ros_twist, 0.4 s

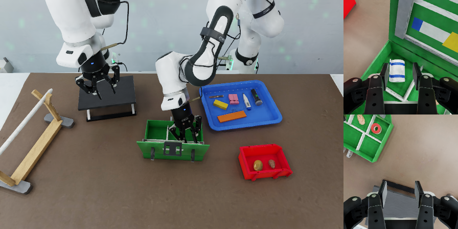R 514 -233 271, 8 13 -99, 43 -90 -9, 46. L 590 61 68, 57 29 -77, 46 -89 1, 39. Camera 1034 -25 847, -60 1 -80, 1 100 1

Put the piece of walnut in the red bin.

right_twist: {linear: {x: 0.001, y: 0.002, z: -0.002}, angular: {x: -0.01, y: 0.00, z: 0.00}}
right_gripper: {position: 0.047}
left_twist: {linear: {x: -0.006, y: -0.125, z: 0.072}, angular: {x: -0.39, y: 0.70, z: 0.15}}
left_gripper: {position: 0.040}
